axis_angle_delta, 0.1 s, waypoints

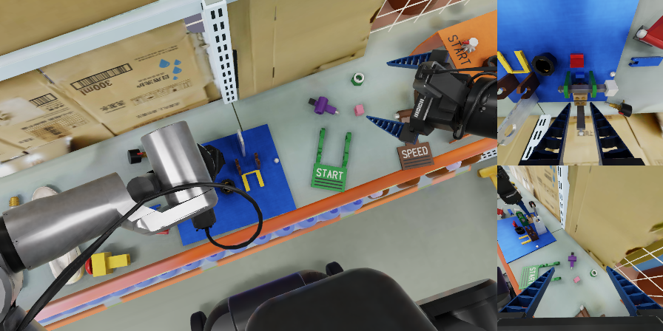R 375 -311 161, 59 51 -62, 75 -64 18, 101. L 391 69 58, 23 0 -97, 2 100 0, 35. Camera 205 11 846, 18 -6 -98, -33 -94 0

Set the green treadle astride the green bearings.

right position: 0.5 3.3 0.0; rotation: -0.42 -0.14 0.90 9.7
left position: 0.0 0.0 0.0; rotation: 0.21 -0.96 0.18 0.4; gripper: 3.5
